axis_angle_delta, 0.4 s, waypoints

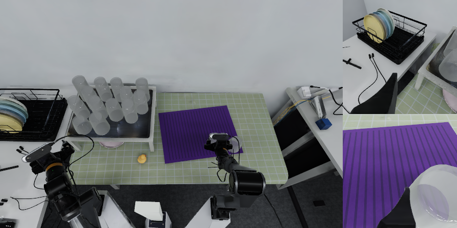R 326 -304 96, 77 2 -63, 2 -100 0, 71. L 154 414 341, 70 55 -46, 62 -79 0, 91. Camera -114 -50 1084, 52 -1 -86, 2 -100 2

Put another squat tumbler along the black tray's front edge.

right position: 0.3 -0.1 0.9; rotation: 0.00 -1.00 -0.10 1.1; gripper: 5.1
left position: 0.0 0.0 0.0; gripper: 9.1
